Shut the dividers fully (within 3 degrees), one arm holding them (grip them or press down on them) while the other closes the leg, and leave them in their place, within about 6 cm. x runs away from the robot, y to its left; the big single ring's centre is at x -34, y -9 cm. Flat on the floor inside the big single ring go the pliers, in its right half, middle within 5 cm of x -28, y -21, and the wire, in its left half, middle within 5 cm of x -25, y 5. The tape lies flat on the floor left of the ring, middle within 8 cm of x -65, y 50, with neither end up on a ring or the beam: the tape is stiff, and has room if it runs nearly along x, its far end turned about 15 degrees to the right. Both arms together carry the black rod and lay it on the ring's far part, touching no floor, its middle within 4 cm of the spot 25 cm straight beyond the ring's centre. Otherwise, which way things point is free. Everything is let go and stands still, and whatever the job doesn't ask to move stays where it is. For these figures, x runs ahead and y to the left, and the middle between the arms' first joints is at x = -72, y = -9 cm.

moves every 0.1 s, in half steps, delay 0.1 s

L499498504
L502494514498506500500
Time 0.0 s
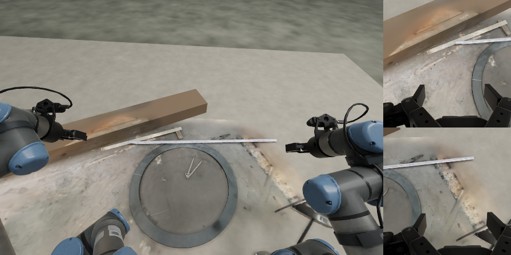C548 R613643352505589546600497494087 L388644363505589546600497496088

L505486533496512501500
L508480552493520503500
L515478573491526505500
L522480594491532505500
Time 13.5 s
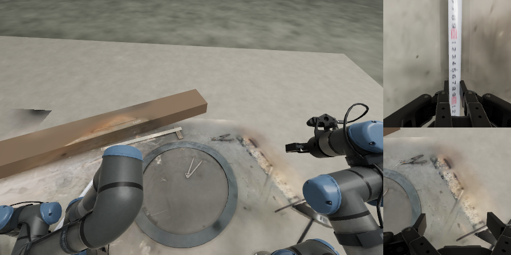C548 R613643352505589546600497494087 L349738291500600500595500469018

L500518500
L500510500500500500523
L500504500500500500523
L500500500500500500523
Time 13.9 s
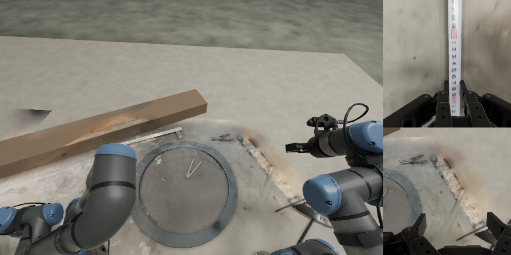C548 R613643352505589546600497494087 L349740291500600500595500469027

L500500500500500500513
L500488500
L500476500
L498466500
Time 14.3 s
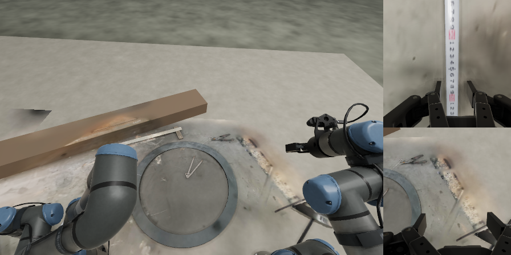C548 R613643352505589546600497494087 L349739291500600500595500469041

L498466500
L498478500
L498478500
L498476500
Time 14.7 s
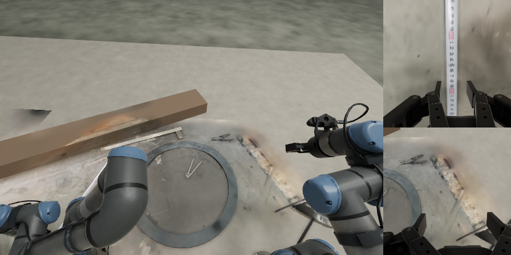C548 R613643352505589546600497494087 L349734291500600500595500469041

L498478500
L498490500
hold
hold
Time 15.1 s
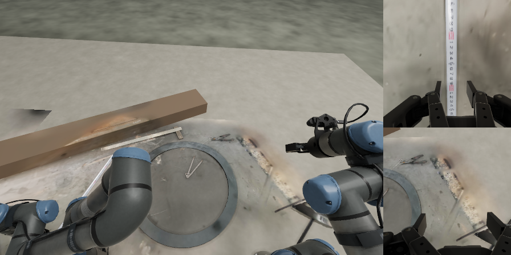C548 R613643353505589546600498494087 L349732291500600500595500469041

hold
R497500506500502502500
R491502521497506504500
R479504545495514507500
R469508570492520511500
R457516595489528517500
R446528613487534518500
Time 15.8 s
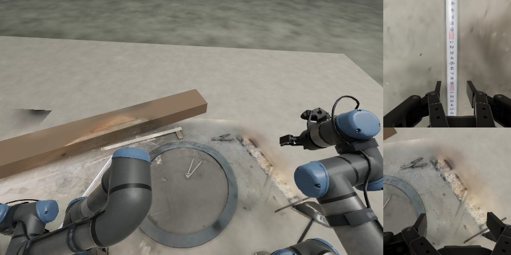C548 R607645366504591540598505480087 L349732291500600500595500470041

R438542632485540520500
R430560643483544520500
R424578654483548520500
R418600657481550519500
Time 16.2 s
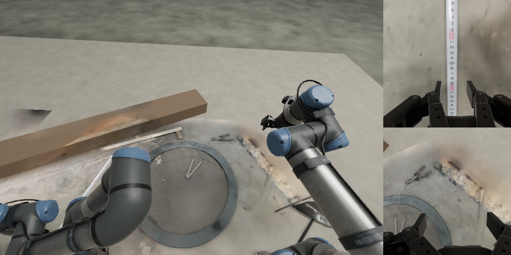C548 R596654389502595531589512455087 L349732291500600500595500470041

R416620657479552517500
R414642651480554515500
R416658641480554513500
R420668629480554511500
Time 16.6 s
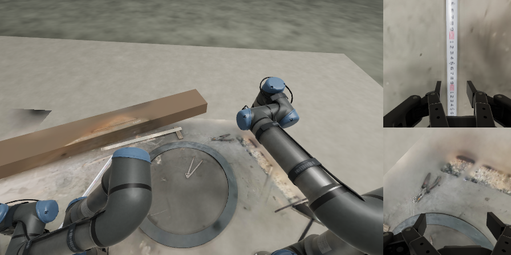C548 R581679417501598518567513427087 L349732291500600500595500470041

R426674614480552509500
R433674597481548505500
R440668576483542504500
R449652559486538502500
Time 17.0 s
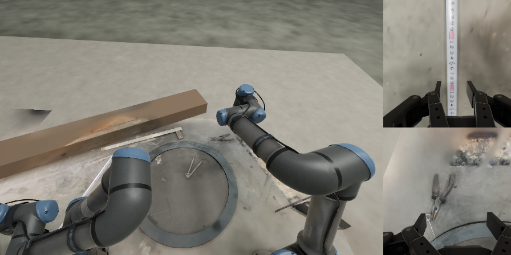C548 R567714437501600505538504407087 L349732291500600500595500470041

R459628542490532502500
R471598530492524501500
R483560518496512501500
R491528509
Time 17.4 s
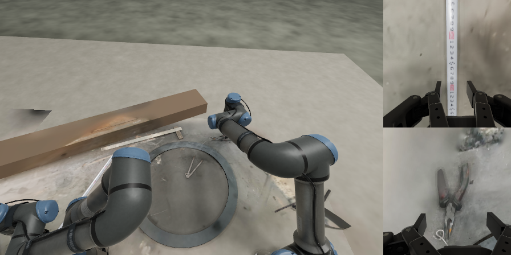C548 R563729442500600500525500403087 L349732291500600500595500470041

R496508501
hold
hold
hold
R500506500498500500475
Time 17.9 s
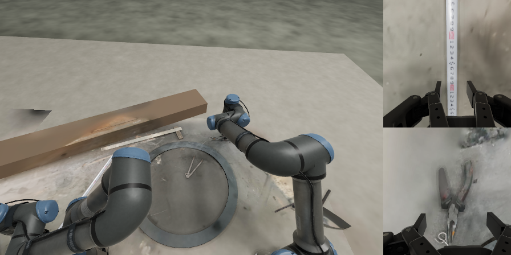C548 R562730443500600500525500403087 L349732291500600500595500470041

R500512500498500500475
R502518500500500500476
R504518501500500500491
R504526501
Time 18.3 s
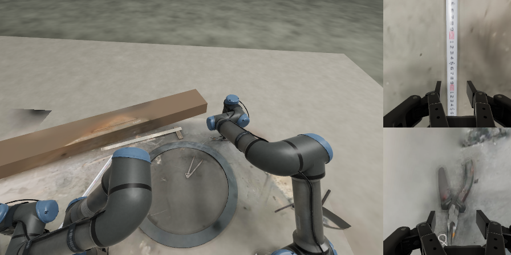C548 R562733443500600500525500403062 L349732291500600500595500470041

R502530500
R500522500
R502520500
R502522500
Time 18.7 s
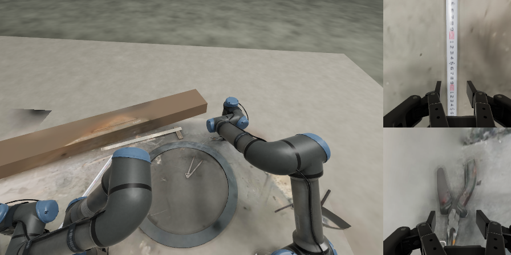C548 R563736443500600500525500403062 L349732291500600500595500470041

R502522500
R502520498
R502516500
R502512500500500500460
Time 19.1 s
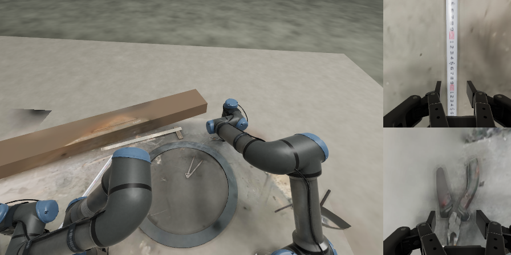C548 R563740443500600500525500403061 L349732291500600500595500470041

R502506500500500500460
R502502500500500500460
R502502500500500500460
R502502500500500500460
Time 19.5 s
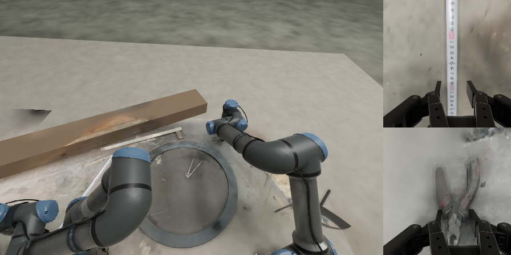C548 R562741443500600500525500403041 L349732291500600500595500470041

R502502500500500500460
R502500498500500500460
R502498498
R502488500
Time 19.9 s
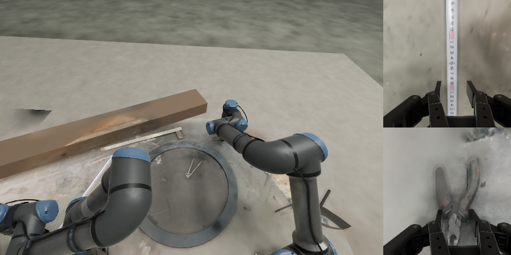C548 R563741443500600500525500403041 L349732291500600500595500470041

R502476500
R500466502
R500462502
R500464502
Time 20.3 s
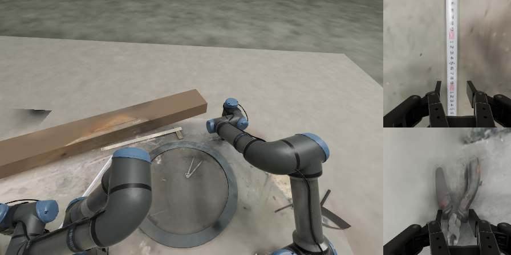C548 R563737442500600499525499403041 L349732291500600500595500470041

R502462502
R502474502
R500486502
R500496500
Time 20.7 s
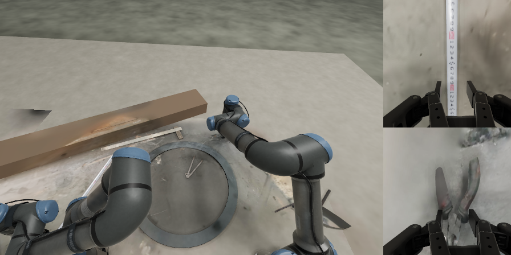C548 R563732443500600499525499403041 L349732291500600500595500470041

R500496500
R502496500
R502496502
R500496502
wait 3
R491496491500498500490
R467494465500490500490
R433492423500478500490
R405492382500468500490
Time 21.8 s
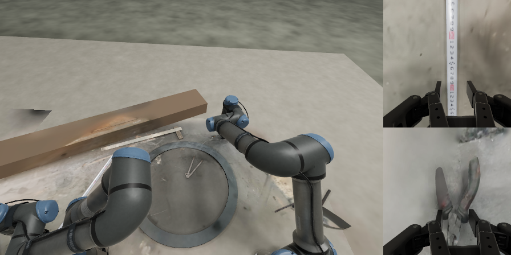C548 R555731434500600500533500406041 L349732291500600500595500470041

R393492348500460500490
R395496324500456500490
R409500310500452500490
R428504307500454500490
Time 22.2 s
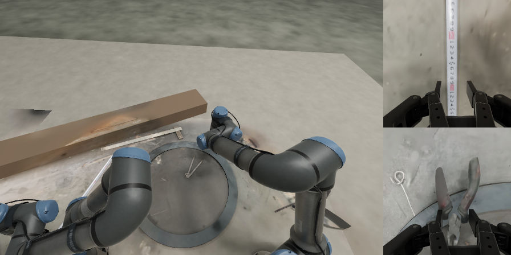C548 R537731402500600499558499418041 L349732291500600500595500470041

R451508317500456500490
R472512338502462500490
R487512375502470500490
R496508420500482500490
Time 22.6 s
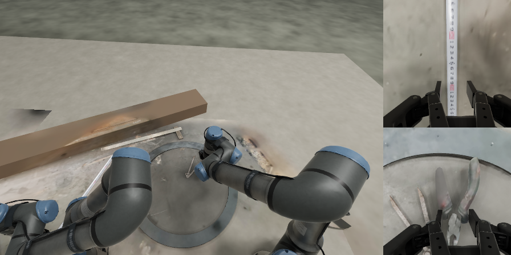C548 R532732376500600500574500432041 L349732291500600500595500470041

R497504465500492500490
R499502492
hold
hold
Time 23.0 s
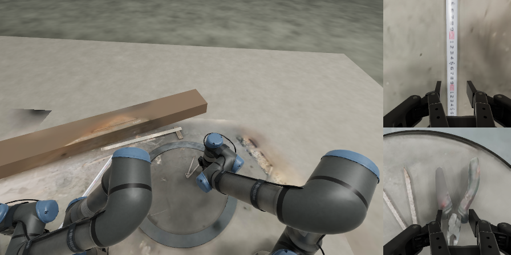C548 R532733371500600500576500435041 L349732291500600500595500470041

hold
R500508500
R500514500
R502522498
R502524498
R502528498
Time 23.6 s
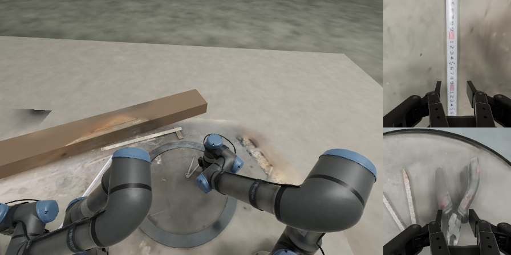C548 R532736371500600500576500435041 L349732291500600500595500470041

R500528500
R502524498
R500520498
R502512498498500500521
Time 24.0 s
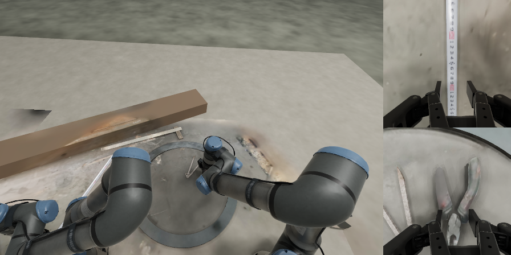C548 R532740371500600500576500435041 L349732291500600500595500470041

R500508500498500500521
R500502498500500500521
R500502498500500500514
R502490498
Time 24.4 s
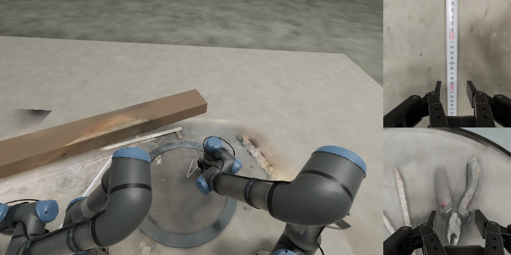C548 R532740371500600500576500435062 L349732291500600500595500470041

R500478500
R500468500
R500468500
R500478500
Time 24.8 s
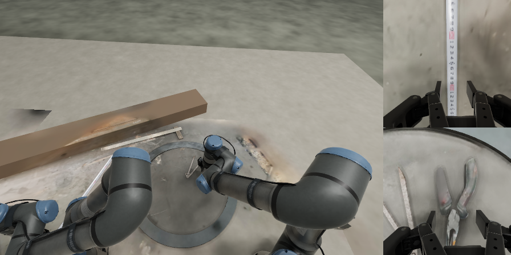C548 R532735371500600500576500435062 L349732291500600500595500470041

R500478500
R500476500
R500480500
R500492500
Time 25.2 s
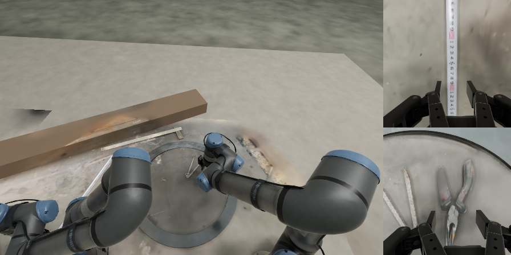C548 R532731371500600500576500435062 L349732291500600500595500470041

hold
hold
R499498510
R492494539
R485492583500502500500
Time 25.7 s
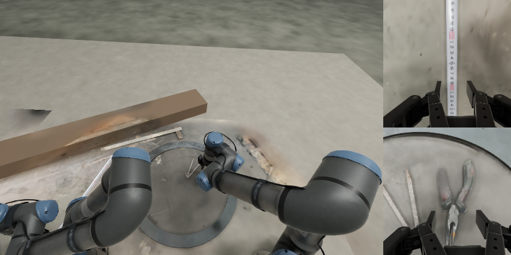C548 R531730376500600500576500435062 L349732291500600500595500470041

R481490623
R487492652500504498500
R496494671500504498500
R511502680500506498500
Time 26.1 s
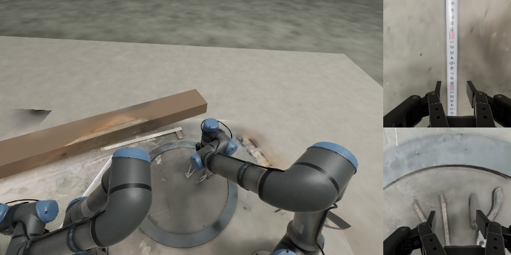C548 R528728400500600500575500433062 L349732291500600500595500470041

R524506678
R536514661498504500500
R540516638
R537516603
